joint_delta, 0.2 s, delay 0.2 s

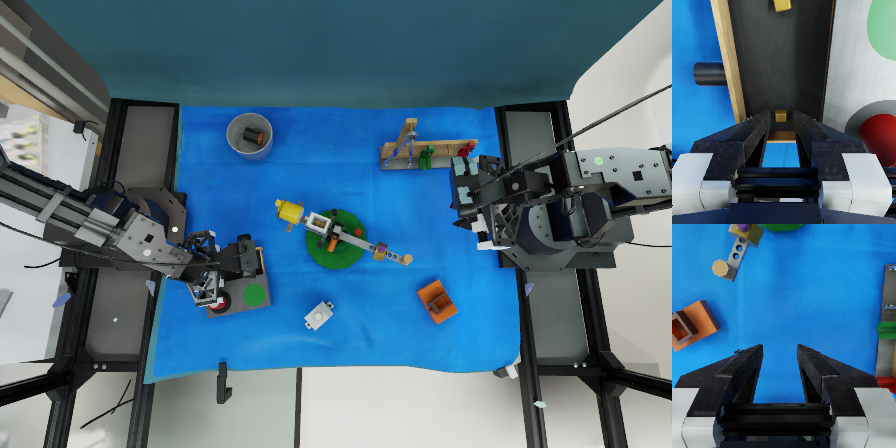R joints 3 -32 39 0 63 0, -13 -211 202, -1 34 -94, 100 5 0, 28. L joints -28 -9 55 0 45 -39, -102 281 25, 1 0 -100, -98 -19 -1, 19. Camera -167 21 772, 23 -2 -97, 0 -100 2

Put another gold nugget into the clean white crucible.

L500500501500498500481
